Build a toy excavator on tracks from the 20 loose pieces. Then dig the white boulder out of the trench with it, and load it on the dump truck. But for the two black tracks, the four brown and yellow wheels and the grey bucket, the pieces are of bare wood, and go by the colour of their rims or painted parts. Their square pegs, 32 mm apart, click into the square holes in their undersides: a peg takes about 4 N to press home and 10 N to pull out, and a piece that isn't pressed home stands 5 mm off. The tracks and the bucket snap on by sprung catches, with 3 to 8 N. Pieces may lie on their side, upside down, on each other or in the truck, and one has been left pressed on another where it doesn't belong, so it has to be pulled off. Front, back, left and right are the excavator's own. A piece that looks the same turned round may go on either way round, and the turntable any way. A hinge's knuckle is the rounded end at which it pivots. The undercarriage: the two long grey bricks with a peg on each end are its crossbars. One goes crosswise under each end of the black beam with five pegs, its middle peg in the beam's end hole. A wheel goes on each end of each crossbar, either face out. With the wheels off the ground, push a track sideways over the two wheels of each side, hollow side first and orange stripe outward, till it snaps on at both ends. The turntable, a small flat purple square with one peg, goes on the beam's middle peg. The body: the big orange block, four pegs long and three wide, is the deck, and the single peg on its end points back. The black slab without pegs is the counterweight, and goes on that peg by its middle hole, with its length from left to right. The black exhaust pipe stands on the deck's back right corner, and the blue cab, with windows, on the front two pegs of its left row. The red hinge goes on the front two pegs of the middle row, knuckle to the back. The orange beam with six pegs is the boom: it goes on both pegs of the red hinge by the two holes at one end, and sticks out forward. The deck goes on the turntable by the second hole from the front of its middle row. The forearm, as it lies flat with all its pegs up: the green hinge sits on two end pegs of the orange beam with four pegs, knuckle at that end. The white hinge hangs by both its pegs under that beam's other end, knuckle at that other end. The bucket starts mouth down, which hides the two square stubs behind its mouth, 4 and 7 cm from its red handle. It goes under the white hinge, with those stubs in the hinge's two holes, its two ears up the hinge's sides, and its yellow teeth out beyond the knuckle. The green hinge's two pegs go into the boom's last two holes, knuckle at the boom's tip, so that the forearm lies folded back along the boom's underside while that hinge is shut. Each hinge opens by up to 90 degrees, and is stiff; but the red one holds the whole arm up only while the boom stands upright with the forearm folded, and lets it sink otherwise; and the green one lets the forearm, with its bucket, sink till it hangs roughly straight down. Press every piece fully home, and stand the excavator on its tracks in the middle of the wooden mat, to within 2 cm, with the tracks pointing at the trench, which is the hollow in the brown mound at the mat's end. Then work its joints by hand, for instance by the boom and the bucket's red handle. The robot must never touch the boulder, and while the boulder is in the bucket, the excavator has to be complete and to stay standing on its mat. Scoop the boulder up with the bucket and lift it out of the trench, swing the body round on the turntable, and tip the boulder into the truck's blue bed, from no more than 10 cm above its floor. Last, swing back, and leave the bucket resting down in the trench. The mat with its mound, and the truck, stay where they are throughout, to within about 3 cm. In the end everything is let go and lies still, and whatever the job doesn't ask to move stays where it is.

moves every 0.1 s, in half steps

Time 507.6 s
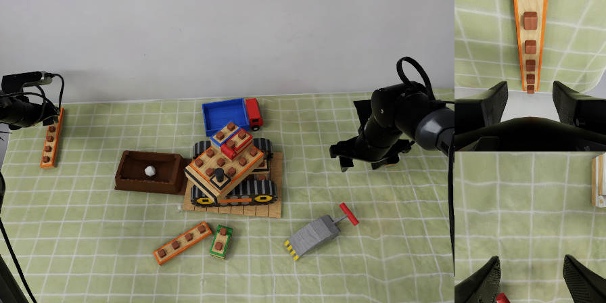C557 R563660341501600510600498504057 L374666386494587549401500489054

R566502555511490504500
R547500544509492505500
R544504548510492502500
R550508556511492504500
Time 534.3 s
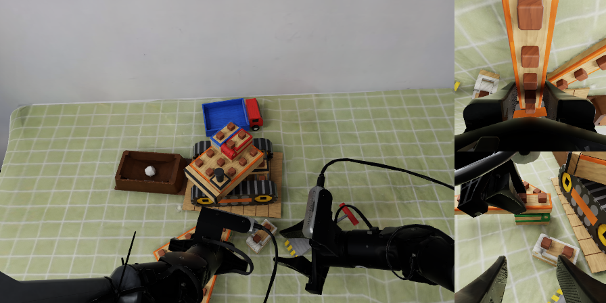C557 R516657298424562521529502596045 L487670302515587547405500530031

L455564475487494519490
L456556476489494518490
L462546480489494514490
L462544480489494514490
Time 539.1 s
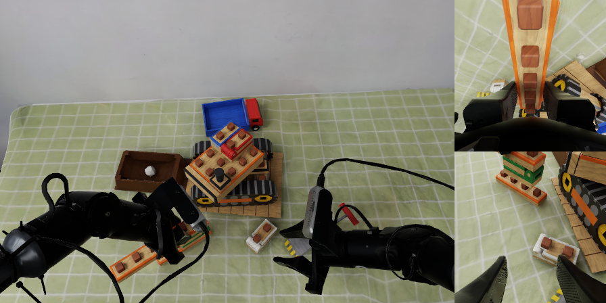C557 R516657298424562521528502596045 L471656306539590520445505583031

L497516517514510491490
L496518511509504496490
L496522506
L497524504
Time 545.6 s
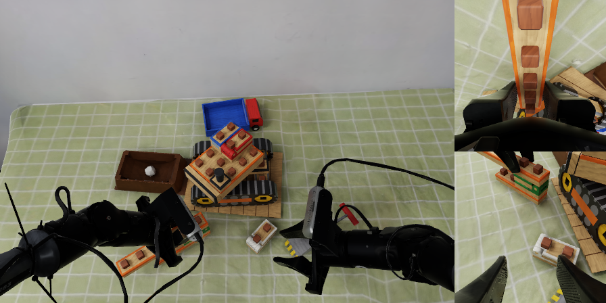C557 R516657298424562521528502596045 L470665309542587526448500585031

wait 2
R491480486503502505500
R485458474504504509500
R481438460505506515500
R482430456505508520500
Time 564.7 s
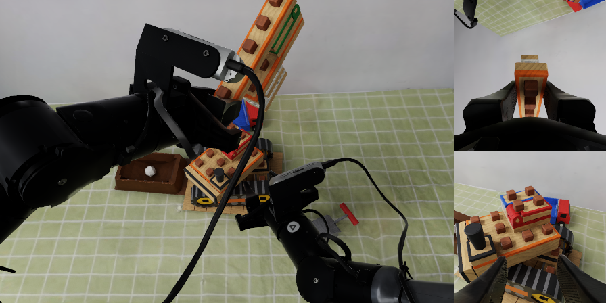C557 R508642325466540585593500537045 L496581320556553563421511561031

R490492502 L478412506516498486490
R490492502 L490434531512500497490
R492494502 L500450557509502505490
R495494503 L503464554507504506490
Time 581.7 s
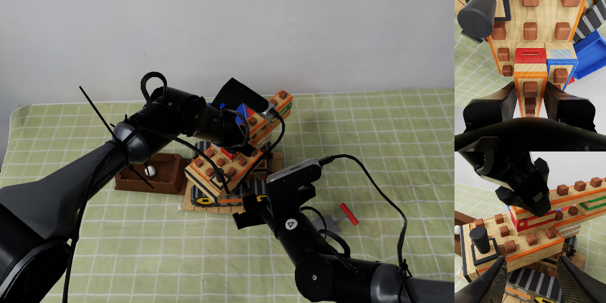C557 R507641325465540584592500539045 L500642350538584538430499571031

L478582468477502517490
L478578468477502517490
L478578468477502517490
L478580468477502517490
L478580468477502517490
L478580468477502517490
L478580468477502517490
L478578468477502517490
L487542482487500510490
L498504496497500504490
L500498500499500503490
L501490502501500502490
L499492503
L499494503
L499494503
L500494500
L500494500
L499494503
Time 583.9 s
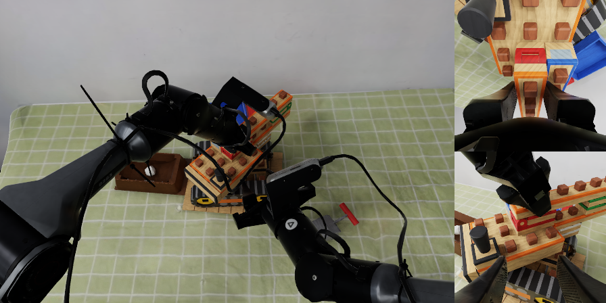C557 R507641325465540584592500539045 L500642350537585538429499571031

R496482491503498501500 L500498500
R490466483507496501500 L500500500
R486444471510496502500 L500500500502500499514
R483430464512496503500 L500500500502500499507
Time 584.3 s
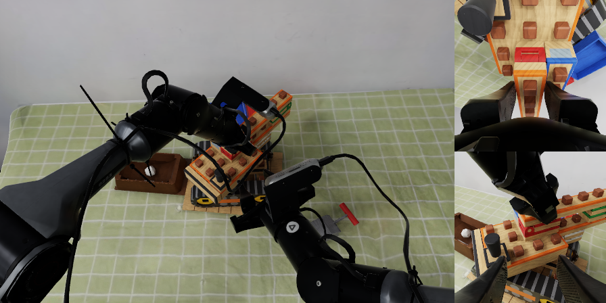C557 R505635322462537585591499542045 L500641350537585538429499571037

R490436469512498503500
R496436467511498504500 L504508503
R497434461509496505500 L507514506
R498440463508496503500 L507514506
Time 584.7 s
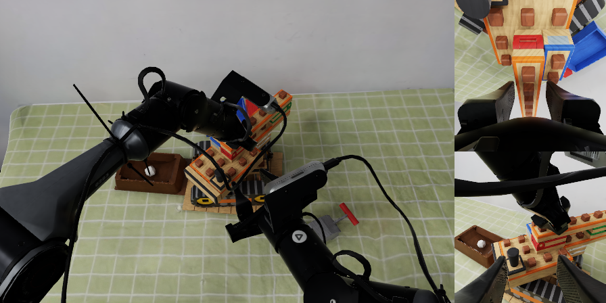C557 R503624316458531585589499545045 L501638351538583541429498571038

R503440459506496504500 L518518514497500499500
R507440453505496502500 L527522520496500497500
R508448456504496503500 L526524519
R509470476 L539524531497500495500
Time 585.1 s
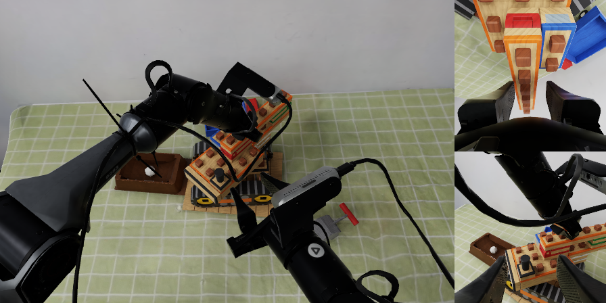C557 R503615309454527584588499548045 L504637356540581543429497571038

R507490490 L552522540498502492500
R503498496 L546524532497502495500
L543532526497502495511
L541536523496502495511
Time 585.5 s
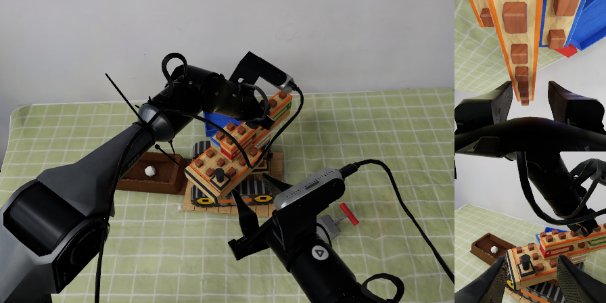C557 R503614308454527584587499548045 L511637363543578545430498571045

L539538522496502495505
L530534512496500495500
L526536508496500495500
L524534509
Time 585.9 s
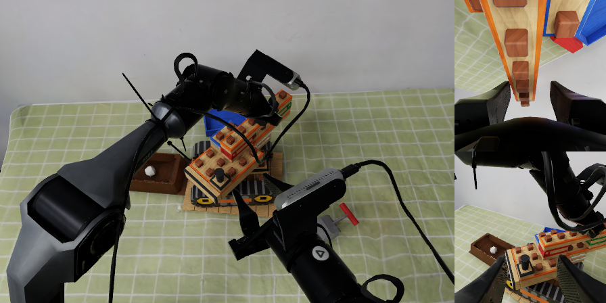C557 R503614308454527585588499548045 L514639367545576546430498571048

L524536509496500495500
L522536505495502498500
L520536504495502498500
L516532501
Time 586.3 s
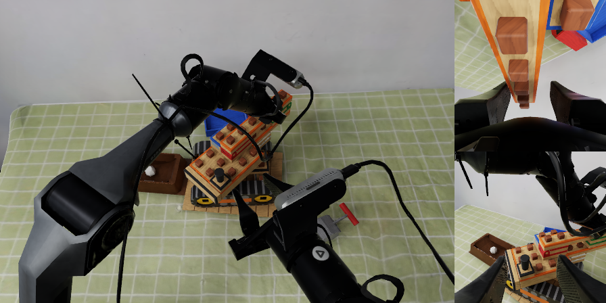C557 R503614308454527585588499548045 L517641369546576547430499571048

L515532500
L516532501495500498500
L515532500
L512530497
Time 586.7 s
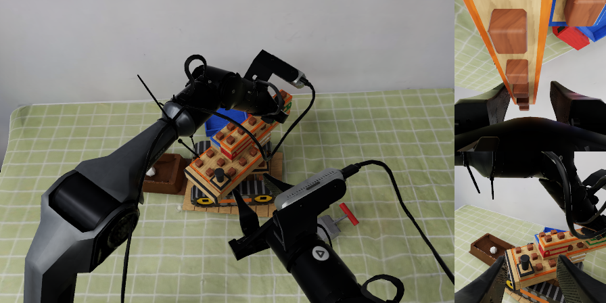C557 R503614308454527585588499548045 L518642370546575547430499571048

L510528493
L507526492
L507526492
L506524493
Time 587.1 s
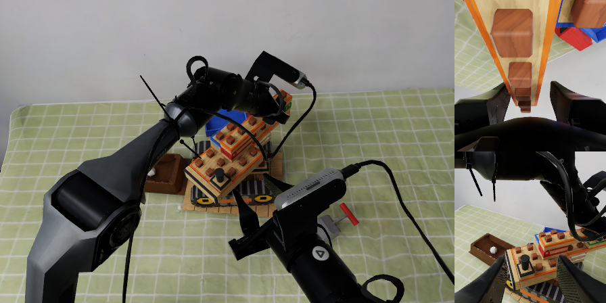C557 R503614308454527585588499548045 L519643370547575547430500571048

L502520495
L500514496
L499508498
hold
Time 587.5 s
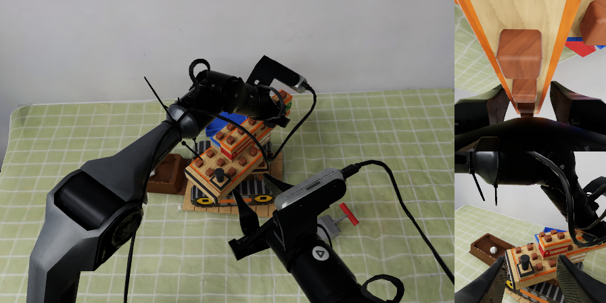C557 R503614308454527585588499548045 L519645369547576545430501571048

hold
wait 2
L500498500500500500495
L500498500500500500495
L500500500500500500492
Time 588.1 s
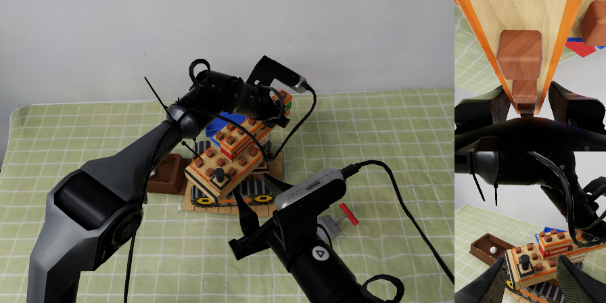C557 R503614308454527585588499548045 L519645369547576545430501571044

L500500500500500500492
L500498500502500499492
L500500500500500500492
L498498501500500500492
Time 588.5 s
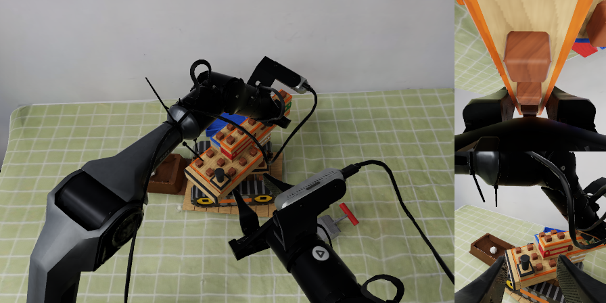C557 R503614308454527585588499548045 L519645369547576545430501571031

L496498502500500500492
L496498502500500500495
L498498501500500500495
L498498501500500500506
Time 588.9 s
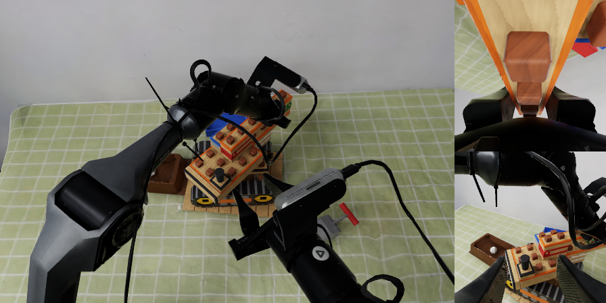C557 R503614308454527585588499548045 L519645369547576545430501571031

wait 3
L499496498
L499494498
L499490498
L498486496
L498478496
L496472495
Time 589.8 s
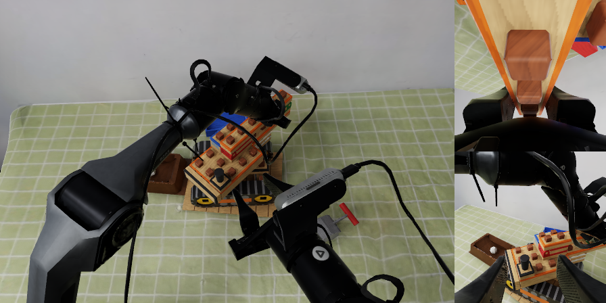C557 R503614308454527585588499548045 L519645369547576544430501572031

L496466495
L495462494
L493456494
L493452494
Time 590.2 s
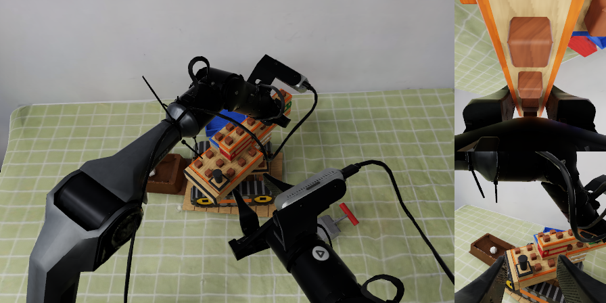C557 R503614308454527585588499548045 L519644368547577543431502572031

L493448494
L491444495
L490444493
L489444494
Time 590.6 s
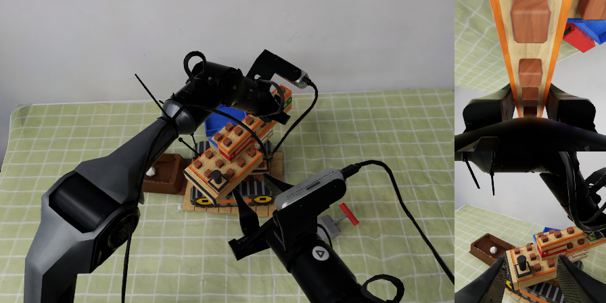C557 R503614308454527585588499548045 L518640367547577543431502572031

L489446494
L488448493
L488450493
L485448492
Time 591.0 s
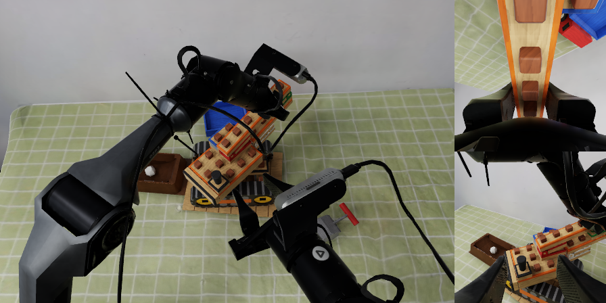C557 R503614308454527585588499548045 L518636366547577543431502573031

L486450489504500498500
L488452488
L489454485502504499500
L490456483502506499500
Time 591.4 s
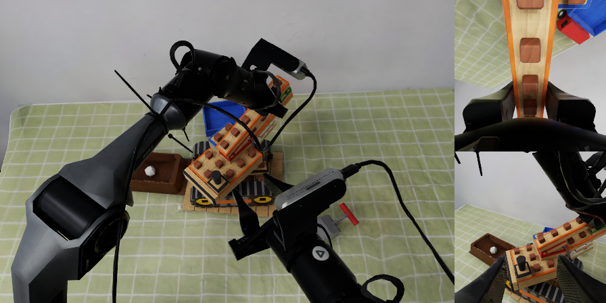C557 R503614308454527585588499548045 L517632365547577543432501573031

L489456481502508499500
L491454480504510498500
L489456481504510498500
L488458479502510499500
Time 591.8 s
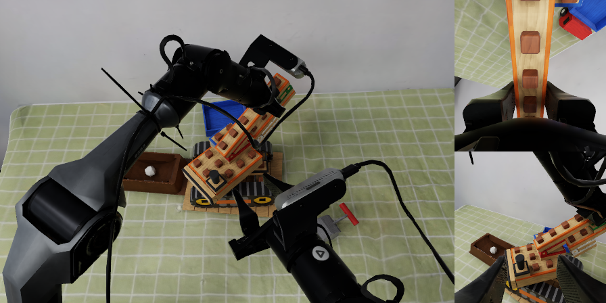C557 R503614308454527585588499548045 L516628363550577540436501577031

L486460480502510499500
L486462480502510499500
L485462478502510499500
L484464479502510499500
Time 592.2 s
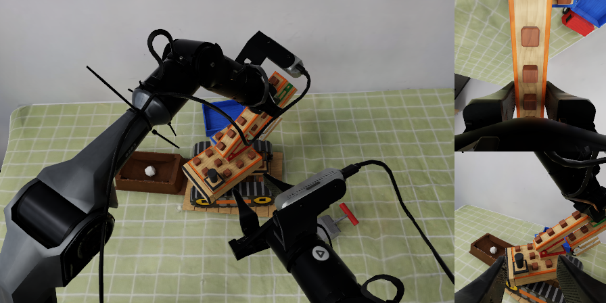C557 R503614308454527585588499548045 L515625360553576537441502580031

L484466479502510499500
L484468479502510499500
L482468480500510500500
L481470478500510500500
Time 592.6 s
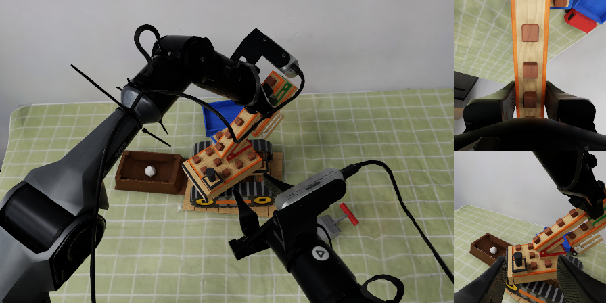C557 R503614308454527585588499548045 L513622358555576534445502584031

L479470479501510502500
L478470477501510502500
L476472478501510502500
L477472480502510499500
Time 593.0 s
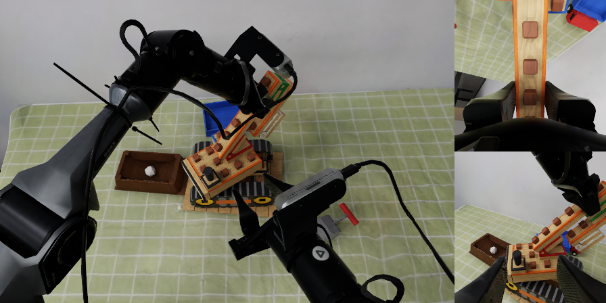C557 R503614308454527585588499548045 L512620355556576531450502586031

L475474481502510499500
L475476481500510500500
L480480485501506502500
L480480485501506502500
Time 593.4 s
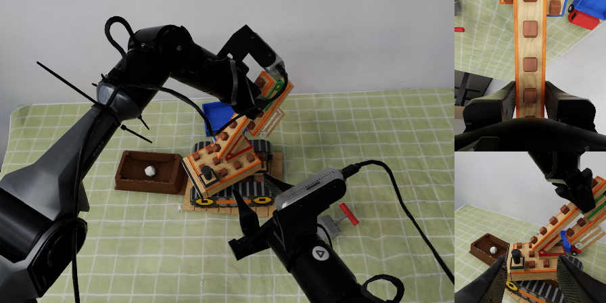C557 R503614308454527585588499548045 L509617353558576528454502589031

L480480485501506502500
L480482485501506502500
L481484487502506499500
L481484487503506496500
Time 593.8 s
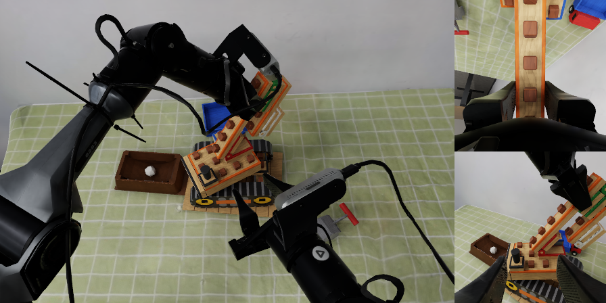C557 R503614308454527585588499548045 L508616351560576527457502590031

L482484489503506496500
L485486492502504495500
L489488494
L491490495
